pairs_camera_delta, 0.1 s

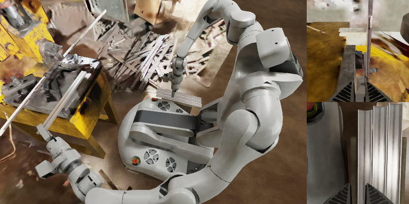R 157 -56 1290, -1 56 83, 30 -79 54, 21. L -482 113 703, -74 -55 38, 1 -57 -82, 14. Camera 656, 0 -57 -82

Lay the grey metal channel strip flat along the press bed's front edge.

R: position x=+15 y=+8 z=+1 rotation rx=-0.1 ry=-0.1 rz=-0.1 grip=+1 | L: position x=+0 y=+4 z=+4 rotation rx=+0.0 ry=-0.1 rz=-0.1 grip=-14
